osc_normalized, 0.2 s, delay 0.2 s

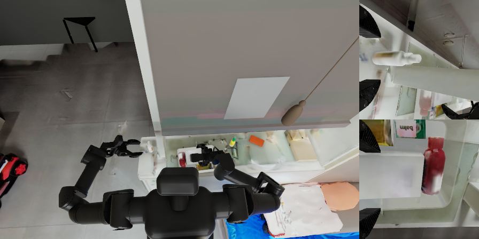R 382 -148 65, 39 28 -87, 90 7 43, 90. L 440 241 86, 22 -82 -53, -96 -27 0, 70. Camera -130 4 1331, 53 -3 -85, -5 -100 0

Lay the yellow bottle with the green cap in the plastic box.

[-0.008, -0.205, 0.155, -0.206, -0.054, 0.141, -0.58, 0.000, 0.000, 0.000, 0.000, 0.000, 0.000, -0.33]
